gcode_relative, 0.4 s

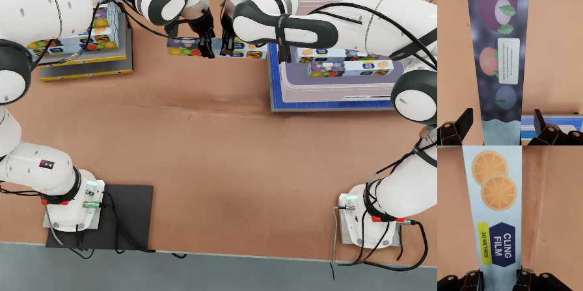R 449 16 280, -1 23 -97, -100 -2 0, 37. L 448 52 283, 1 -26 -97, 100 2 0, 80. Camera -196 -1 1142, 33 1 -94, 5 -100 0

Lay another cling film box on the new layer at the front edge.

T1 G91 G1 X-0.2 Y0.4 Z-0.5 A0.0 B0.0 C0.0 S0.1
T2 G91 G1 X-0.2 Y0.7 Z-0.3 A0.2 B-0.1 C0.0 S40.0
